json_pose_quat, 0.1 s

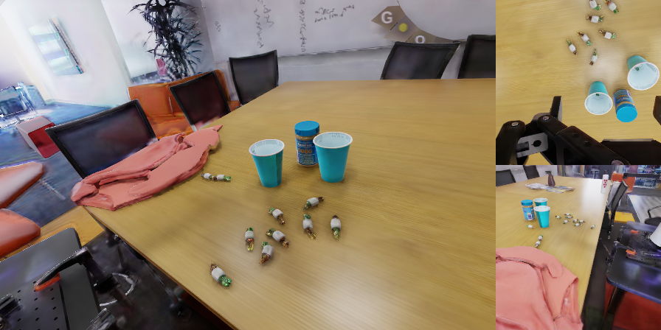R 543 -140 471, 16 -9 -98, -2 100 -9, 88. Camera 281 -424 415, 52 69 -50, 73 -66 -17
{"arm": {"position": [0.543, -0.140, 0.471], "rotation": [0.079, -0.014, 0.996, -0.045], "gripper": 0.088}}

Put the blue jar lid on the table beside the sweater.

{"arm": {"position": [0.661, -0.114, 0.412], "rotation": [0.088, -0.100, 0.991, -0.025]}}
